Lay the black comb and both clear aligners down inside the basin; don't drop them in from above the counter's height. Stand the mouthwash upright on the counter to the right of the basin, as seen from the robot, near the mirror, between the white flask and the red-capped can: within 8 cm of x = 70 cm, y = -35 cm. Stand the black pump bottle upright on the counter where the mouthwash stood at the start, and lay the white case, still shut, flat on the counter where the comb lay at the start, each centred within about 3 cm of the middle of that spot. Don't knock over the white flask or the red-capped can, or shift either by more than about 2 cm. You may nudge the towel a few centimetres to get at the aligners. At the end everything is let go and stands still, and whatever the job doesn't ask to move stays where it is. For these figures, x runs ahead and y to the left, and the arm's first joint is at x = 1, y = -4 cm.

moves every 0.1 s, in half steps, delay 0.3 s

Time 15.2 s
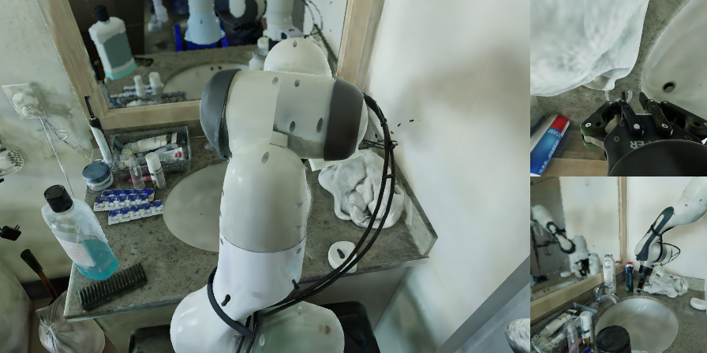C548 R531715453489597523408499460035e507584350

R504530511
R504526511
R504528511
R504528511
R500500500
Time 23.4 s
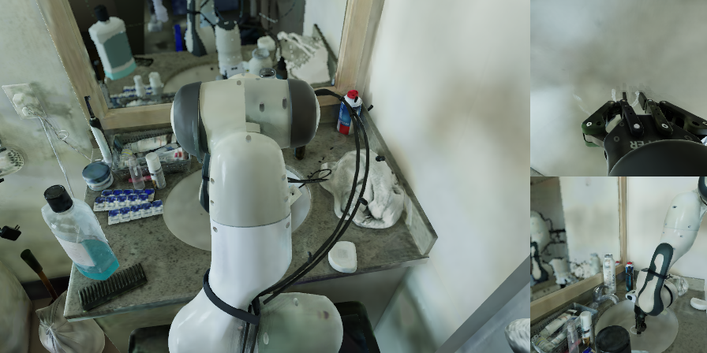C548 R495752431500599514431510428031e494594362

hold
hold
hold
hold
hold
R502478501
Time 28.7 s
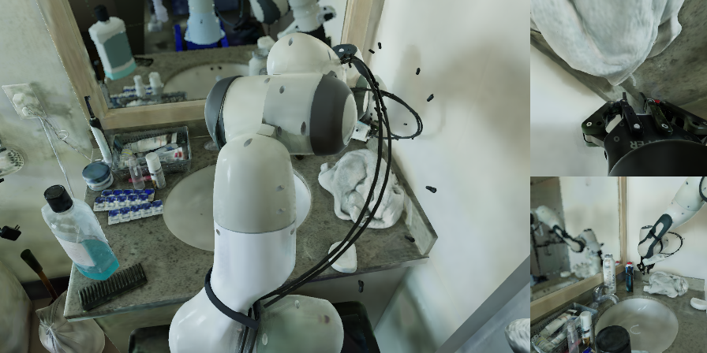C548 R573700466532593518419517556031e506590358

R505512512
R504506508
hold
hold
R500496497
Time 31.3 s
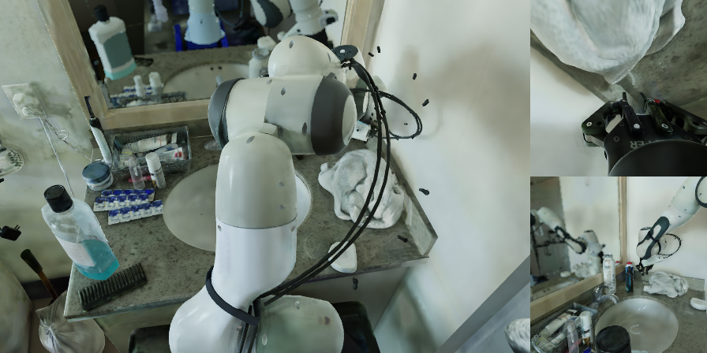C548 R574702468531593518418516555031e507592360

R508548506510498501500
R509544511508498499500
R509542511508498499500
R510534513507498498500
R511532515507498498500
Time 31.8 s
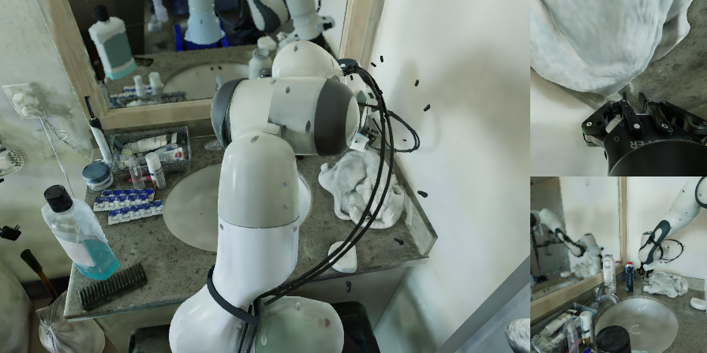C548 R573709466529593522417512554031e508593360

R511530515505498497500
R511530515
R511528515
R511528515
R511522515
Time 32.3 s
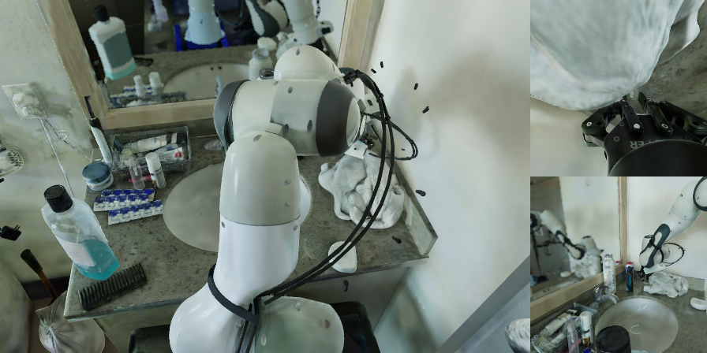C548 R572713466528593524417512554031e508595362

R513520513
R511518512
R511518512
R511518512
R511516512
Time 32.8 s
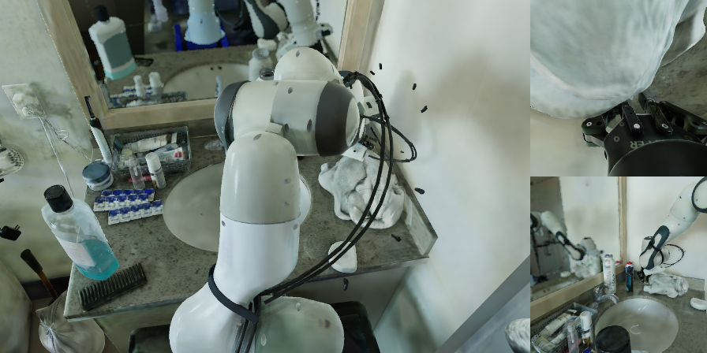C548 R572715466529593524416512554031e509596363

R511516512
R509512508
R509508505
R506506502
R504502501
hold
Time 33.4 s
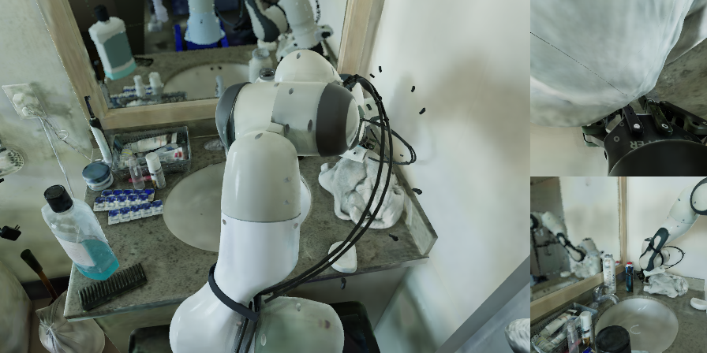C548 R573717468529592526416511554031e509597364

hold
hold
hold
R498498499499500502468
R498498499499500502468
R498498499499500502471
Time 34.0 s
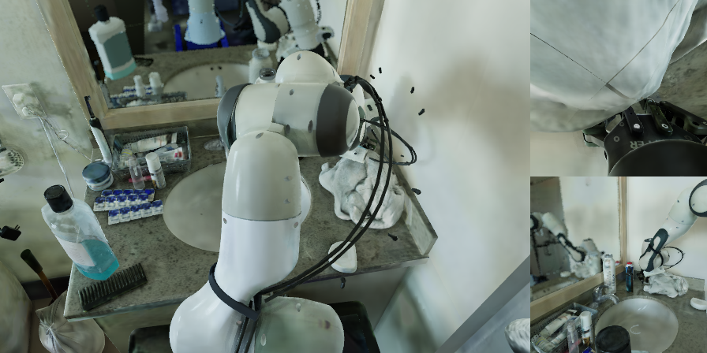C548 R574717468529592526416512554031e509598364

R496498499499500502480
R494496500500500500490
R493496502500500500492
R494496500500500500492
R494496500500500500492
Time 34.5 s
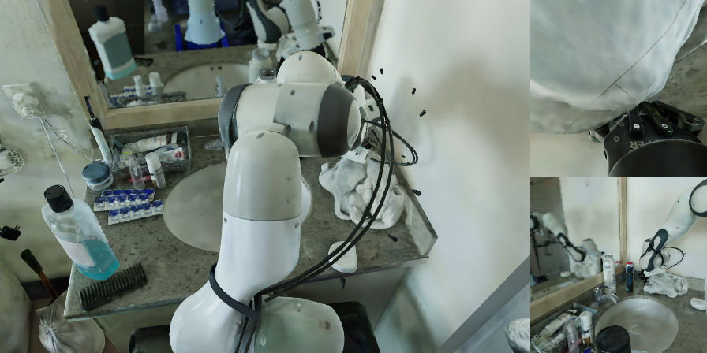C548 R575718468529592526417511554008e510598364

R496496499
R496496499
R498496499
R498496499
hold
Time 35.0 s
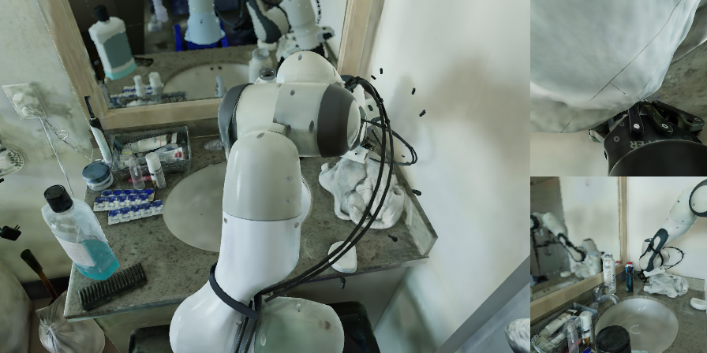C548 R574718468529592526416511554008e510598364

R500496497
R500496497
R501496498
R503496497
R503498497
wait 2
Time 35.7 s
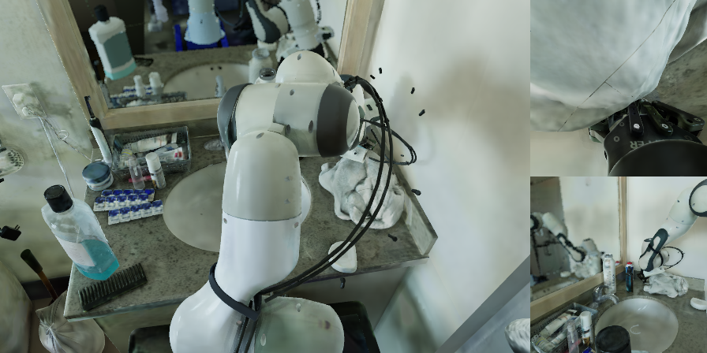C548 R574717468529592526416511553008e509598364

hold
hold
hold
hold
hold
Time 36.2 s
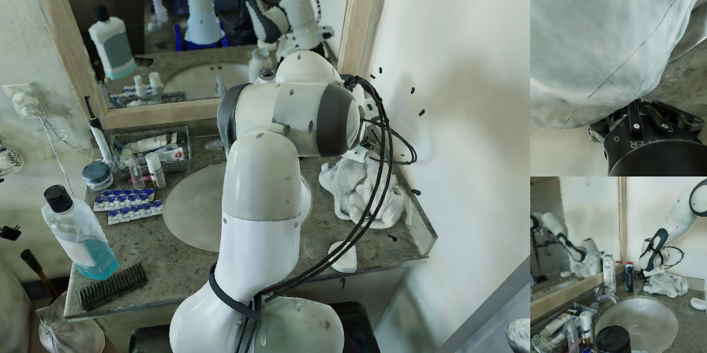C548 R574717468529592526416511554008e509597364

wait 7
R492480509
R485460518
R482418519
R483384514
R477360499
R473350482498496499492
R456386463496492499492
R440426444496488499492
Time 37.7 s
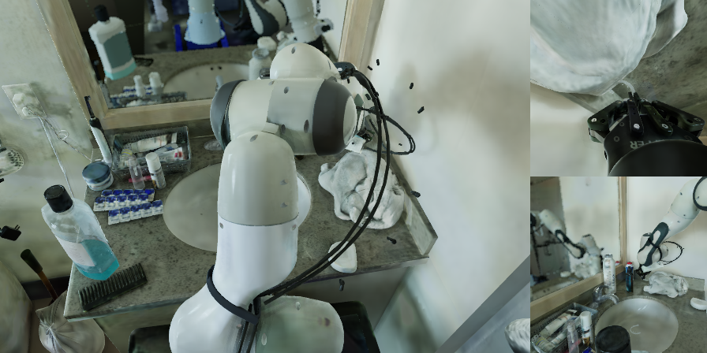C548 R571707470529592526417511554008e507593360

R429462432496486499492
R444486445496488499492
R443492444497488497492
R441492446498486496492
R434490445498484496492
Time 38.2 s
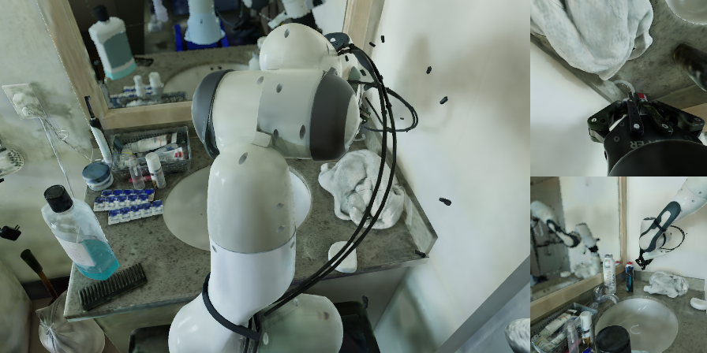C548 R561689464527593526414511550008e504582347

R447488458503486497492
R444492458503482497492
R442496457503478497492
R433502452501476496492
R447500463503480497492
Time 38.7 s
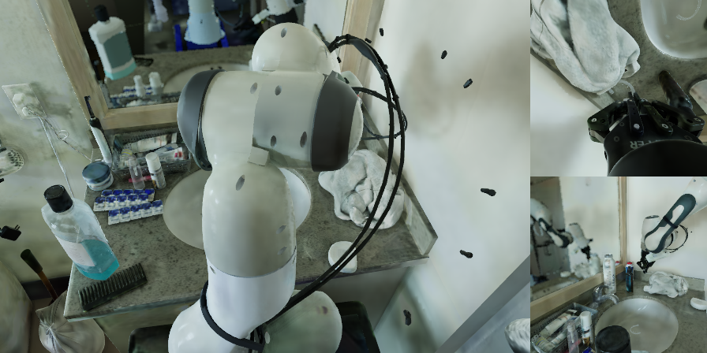C548 R550689453526593525410513543008e502576337

R445504467501478496492
R443510465501474496492
R434516463500470497492
R447512473501476498492
R445514472500472497492
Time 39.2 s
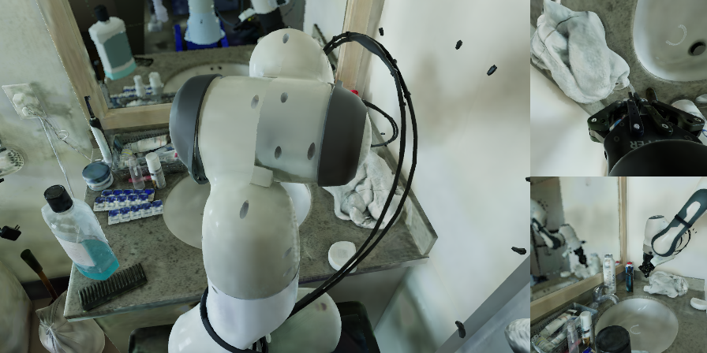C548 R538692444524594525406515531008e502573329

R445516472501468496492
R436520467500464494492
R448514478501470496492
R447520479500468497492
R447524482500466497492
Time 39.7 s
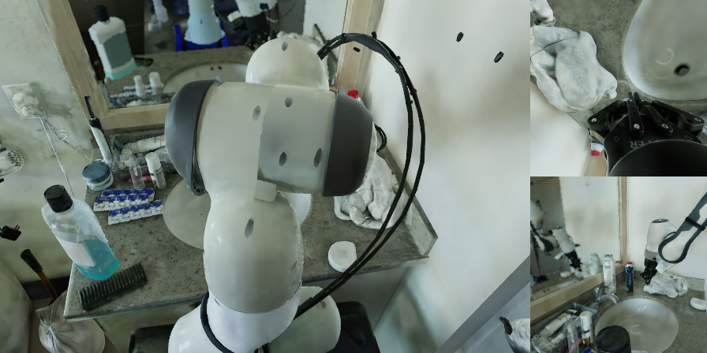C548 R527697436521595525403517516008e502571324

R441534480498464496492
R453526487501470496492
R454536493501470496492
R456546497501468496492
R452560499498464496492
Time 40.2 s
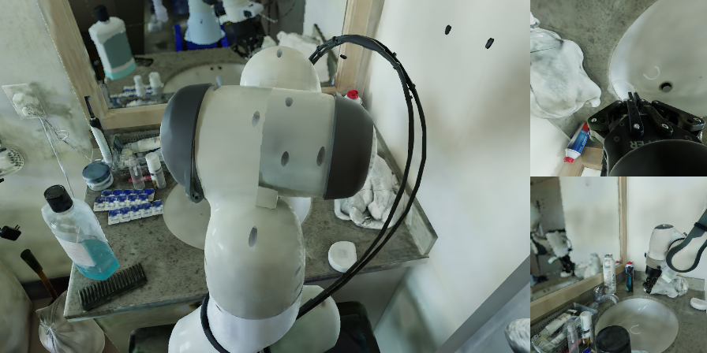C548 R515704428517595525402518499008e502571322

R464552506498470496492
R466562513498470496492
R466570519498468496492
R462584520498466496492
R471572522500472497492
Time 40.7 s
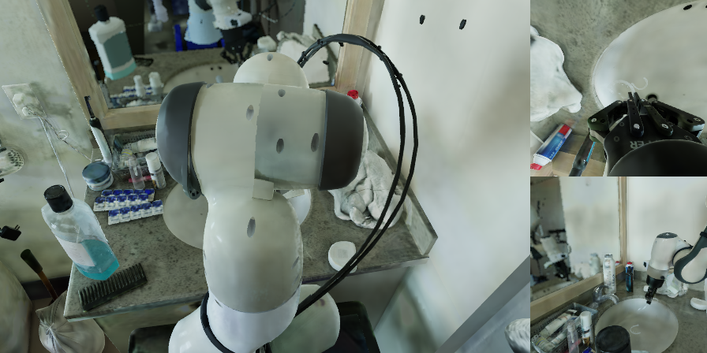C548 R506713422513596525403518483008e500571326

R471576522498472496492
R468580525498470496492
R464588530500466494492
R473574532501472496492
R479574534501474496492
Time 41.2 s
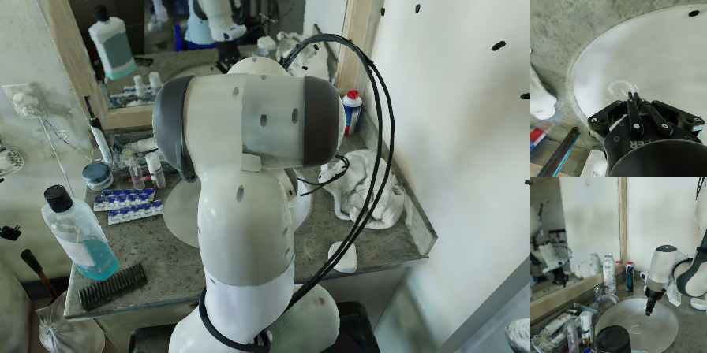C548 R500725420510596524407518468008e496575336

R483570536501478496492
R486566535501478496492
R487560534501480496492
R489552532503482497492
R493544533503484497492
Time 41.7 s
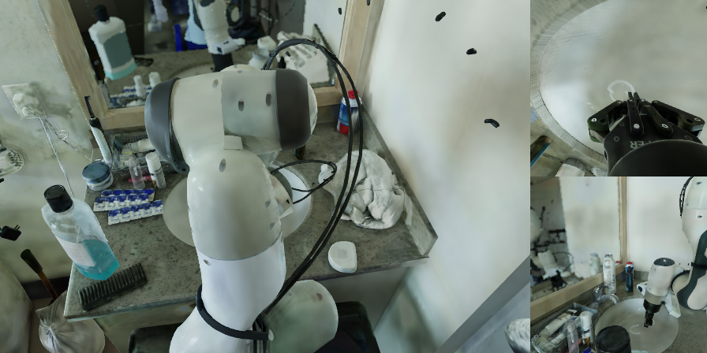C548 R494737419508597523412518456008e490582347

R497538534504488498492
R500534534504490498492
R501532533504490498492
R501532530504492498492
R498532530503492500492
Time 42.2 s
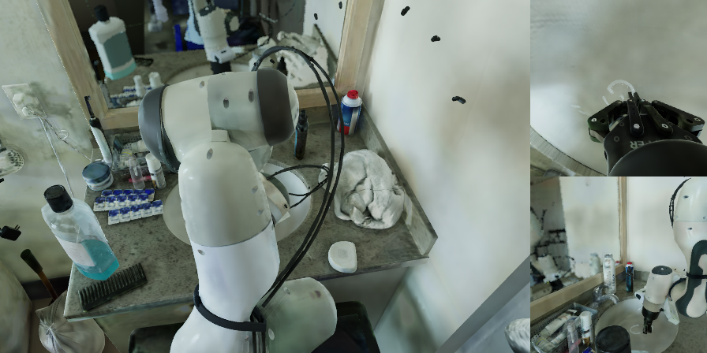C548 R492744419508597522415518451008e485587354

R498528530503492500492
R498522530504494501492
R498516530504494501492
R497514529504494501524
R500512528504494501524
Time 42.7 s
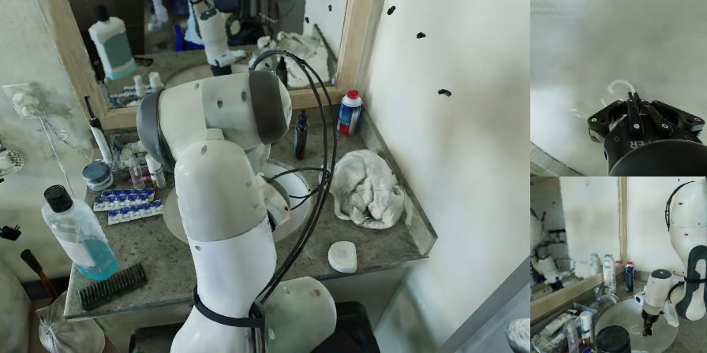C548 R492748419508597522416519449008e483590357

R500510528504494501524
R501510524503494500515
R501510517501496498506
R502506510
hold
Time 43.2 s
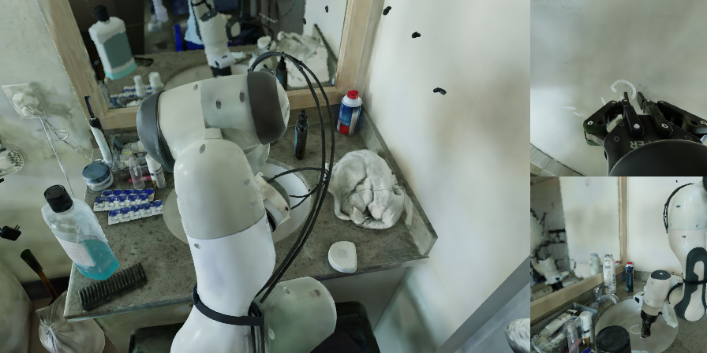C548 R491749421507597524416519449029e483592358

hold
R500496497
R498496496
R498496496
R497496495
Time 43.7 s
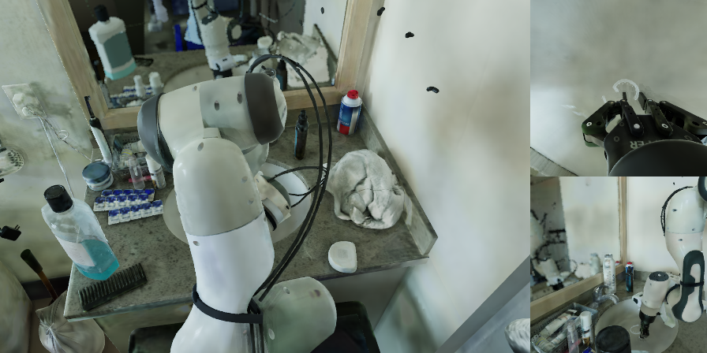C548 R492750423508597524417520447031e482594360

R497496495
R498496496
R498496496
R498496496
R498496496
R500496497
R500496497
R500496497
R500496497
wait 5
R500478497
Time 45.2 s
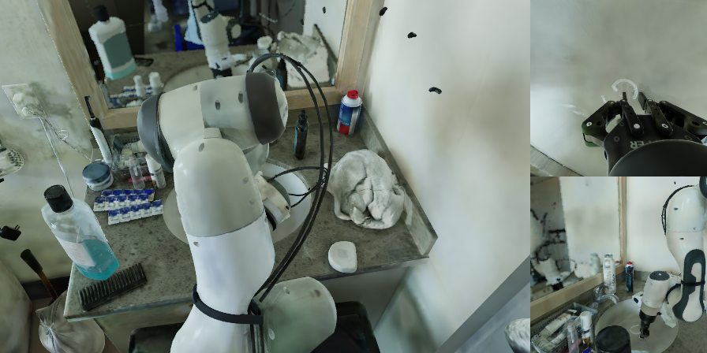C548 R491749423507597524417519447031e483592358

R498454496
R494410492
R491374489
R486346483
R484332476
R474332465499496502500
R462338455497494503500
R447350445496492505506
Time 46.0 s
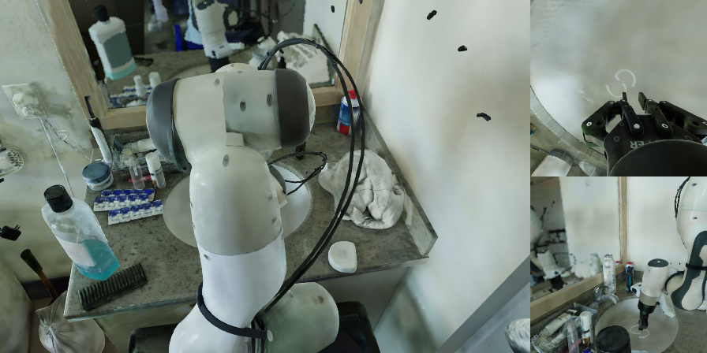C548 R489734423508597524417520448031e491582346

R436360439495490506506
R423370436495488506508
R412378434494486508500
R400388432492484509508
R393394431493482512505
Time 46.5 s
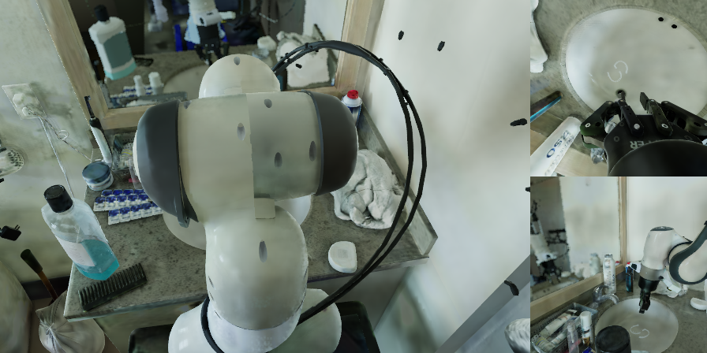C548 R482705418506597523419518444038e497569316

R389398433493482512508
R389400436493482512500
R387398439493482512508
R384396442491480514505
R383396444490480512508
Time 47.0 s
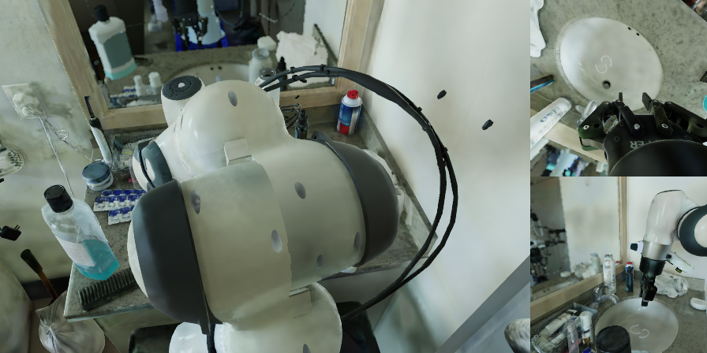C548 R465684406500598520425513435048e502569293

R382396445490480512500
R379398445490482512508
R373400446490482512500
R381416452488484511507
R388432459489488509500
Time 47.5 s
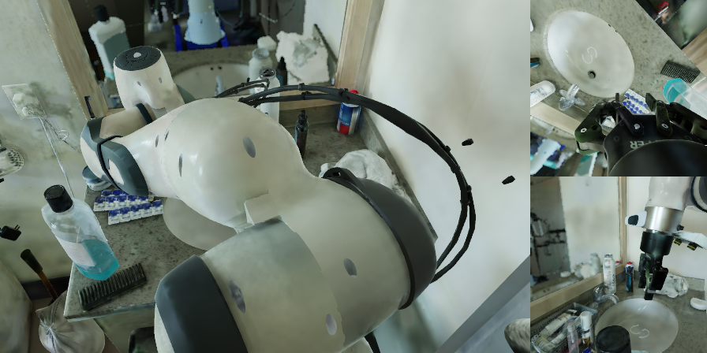C548 R446665394494599516432508427060e508571283

R395444464491490508500
R418464476492496506500
R413472476492498506500
R406474476489498507500
R392472470489498507500
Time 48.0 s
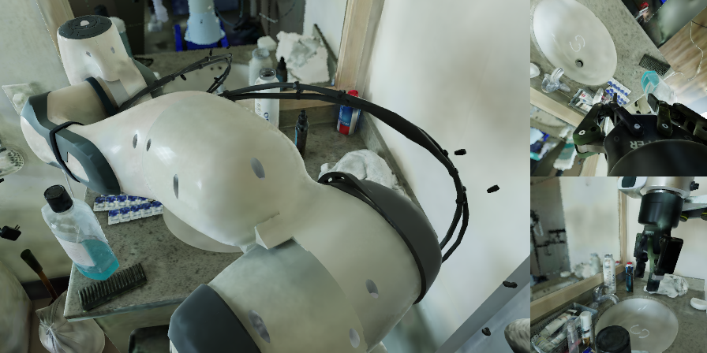C548 R430651385489598513440503420067e510572281

R409478478491498505500
R406482478491500505500
R407486480491502505500
R406488478491502505500
R410490479489502504500
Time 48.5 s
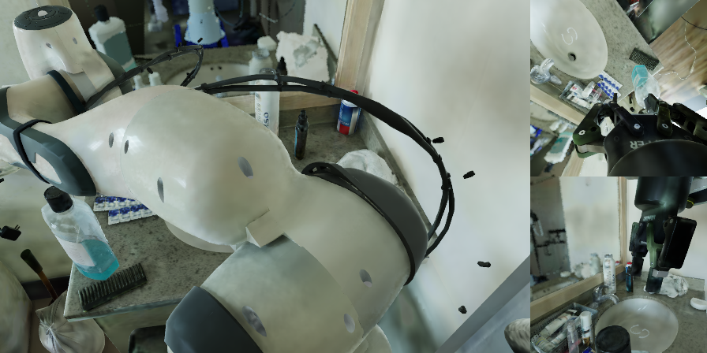C548 R418646380487598512443502418067e508571283

R422492484490502502500
R429494488490502502500
R437496491492502504500
R442498491492502504500
R445498491492502504500
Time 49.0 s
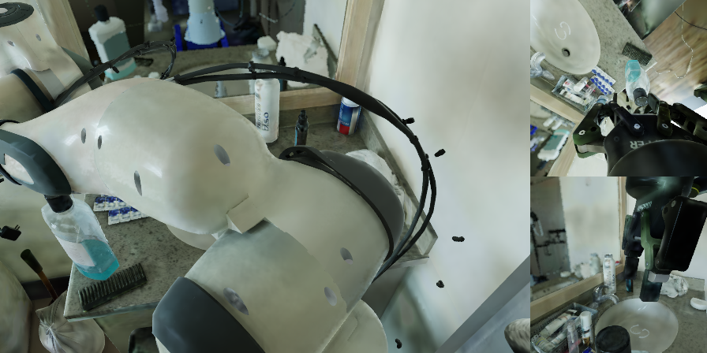C548 R408643376486598511443502418067e505570285

R447500492492502504500
R447500492492502504500
R448500490492502504500
R451500493492504504500
R457500495492504504500
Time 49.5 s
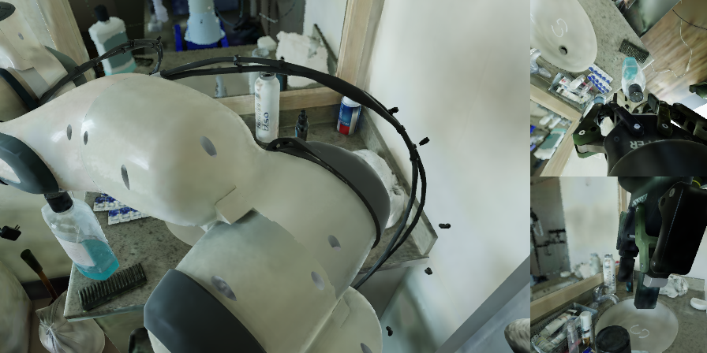C548 R404643374486598511444501417067e504570287

R461500496492504504500
R466502497492502504500
R467502496492502504500
R467502496492502504500
R471502497492502504500
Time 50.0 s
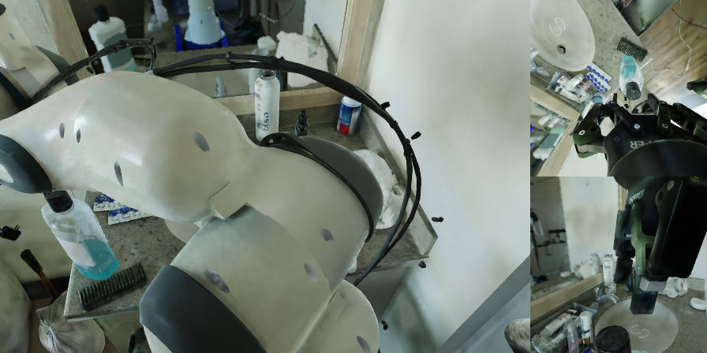C548 R401643374486598511443501418067e502569288

R480502499493502502500
R489500501
hold
hold
R504498498
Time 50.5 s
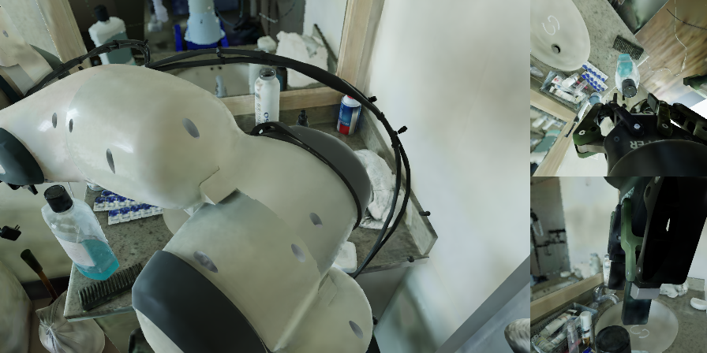C548 R397643373485599508442498418067e501569291

R505498497
R505500497
R504500498
R506500500
R506500500
R506500500
R504500498
R504500498
R504502498
R504502498
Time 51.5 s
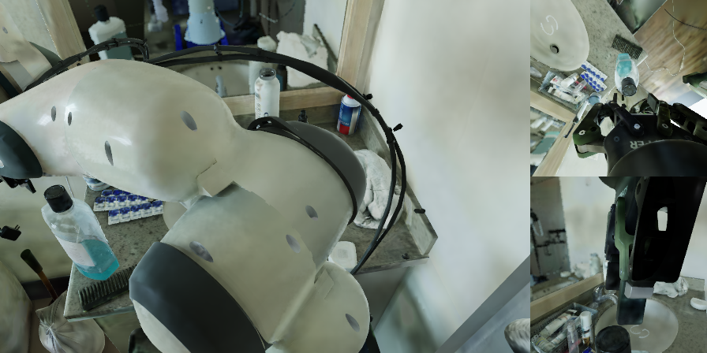C548 R397643374485599507442497418067e500569292

R503502500
hold
hold
hold
hold
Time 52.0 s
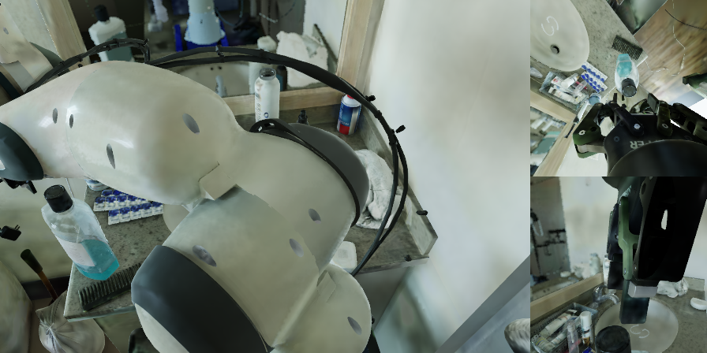C548 R397643373485599507442497419067e500569292

R497520503
R493540505
R491562508
R485572511
R481570510
R479562509
R479550509
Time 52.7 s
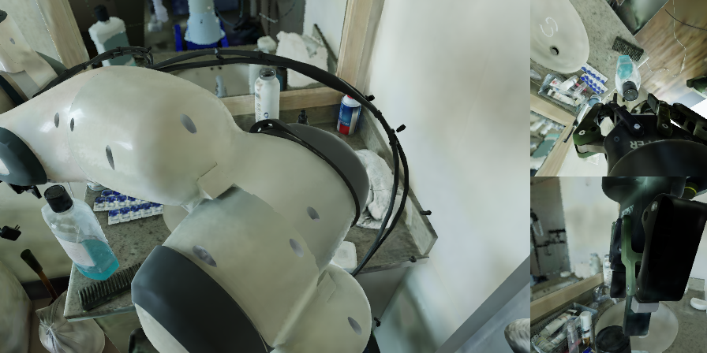C548 R398647373486599507442497419067e500569292

R479540509
R481530507
R481524507
R481524507
R482524509
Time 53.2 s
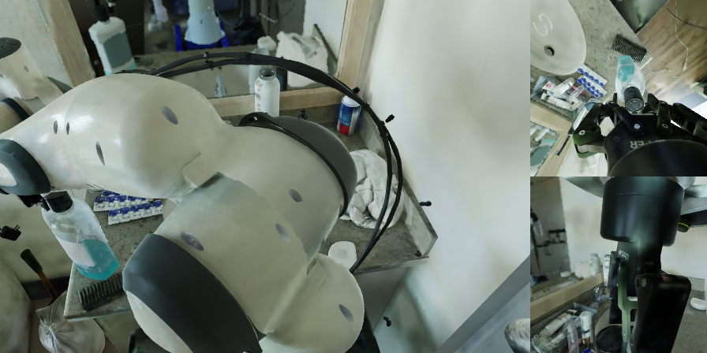C548 R397657374486599507442497419067e498568294

R482526509
R482526509
R484520507503498503460
R484514507503498503460
R485508506502498501460
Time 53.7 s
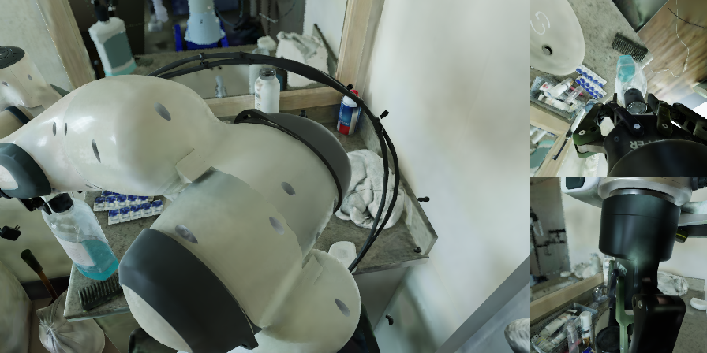C548 R397661374485599507442497419067e497568295

R485506506502498501460
R485506506502498501460
R485506506502498501460
R486506507502498501460
R489506507503498500460
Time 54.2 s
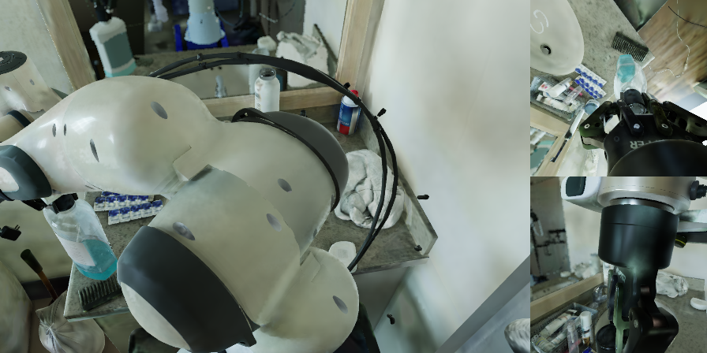C548 R396662374485599507442497419041e497568296

R492506506
R496506505
R500504506
R502504504
R503504505
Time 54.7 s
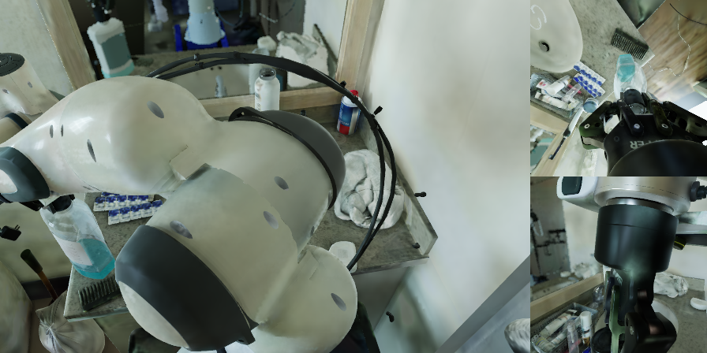C548 R395662374484598508443497418041e496568296

R503504505
R505504504
R505504504
R505504504
R505504504
R506504502
R506504502
R509480505
R512456510
R540426521498508499490
R567396533500514500490
R588400538503518500490
R602412534503520500490
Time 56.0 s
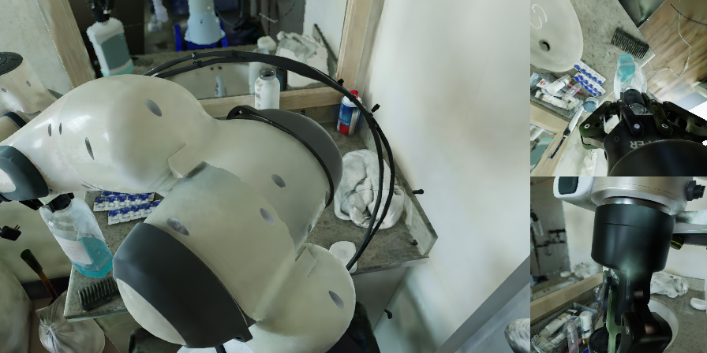C548 R395661375484598508442497418041e496568296

R607432528503520500490
R583452513503514500490
R585460511503514500490
R589464509503516500490
R601462514504518501490
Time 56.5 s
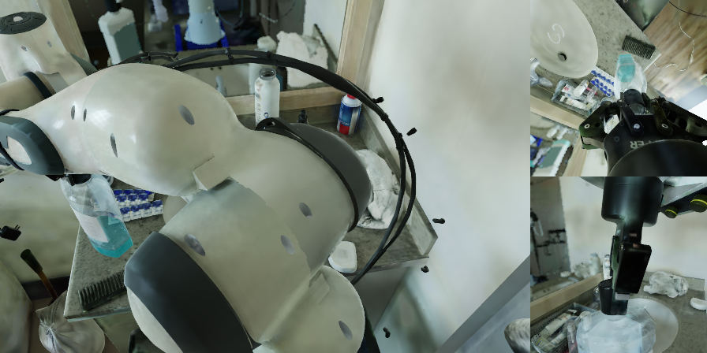C548 R407650384486599509434498425041e500569292

R584464508503516503490
R586462507503516503490
R591462506504516501490
R600462511504518501490
R583464504504514501490
